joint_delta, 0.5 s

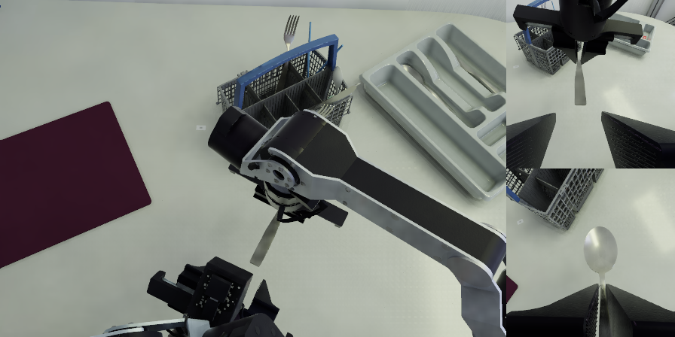R joints 52 112 107 -78 15 80, 285 -11 203, 24 -7 -97, -47 -88 -6, 7. L joints -78 65 60 -54 -37 -43, 155 54 260, 65 -31 -70, -43 -90 0, 45. Camera 13 50 833, 46 -2 -89, -1 -100 2

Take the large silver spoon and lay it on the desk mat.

R501501500500501501493 L549549514533523536487
